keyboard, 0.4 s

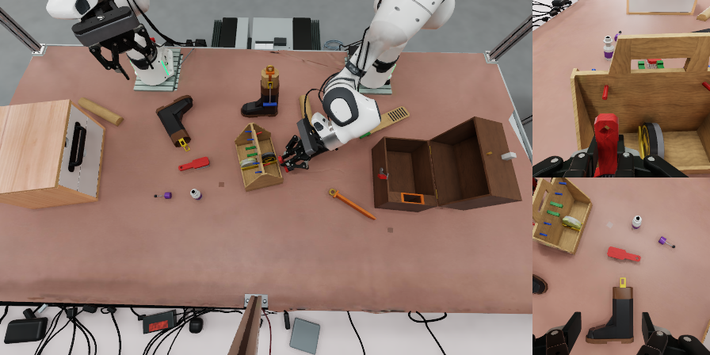R -355 520 492, 10 98 -18, -86 -1 -52, 68. L 64 806 340, -75 64 -18, -22 2 98, 22. Camera 936, 0 95 32, 100 0 0

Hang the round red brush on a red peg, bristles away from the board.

L> a4 f2 s1 x22
